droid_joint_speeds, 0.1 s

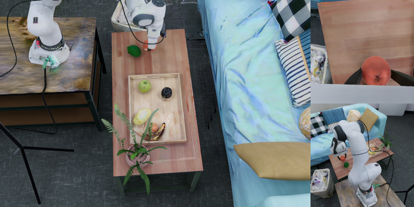R joints 0 30 8 -124 -12 148 65, 512 75 65, -13 -5 -99, -4 -100 6, 69. Camera 529 -1137 1685, 1 46 -89, 100 -1 0

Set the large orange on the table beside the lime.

[0.03, 0.12, -0.04, 0.03, -0.02, 0.09, 0.01, 0.65]
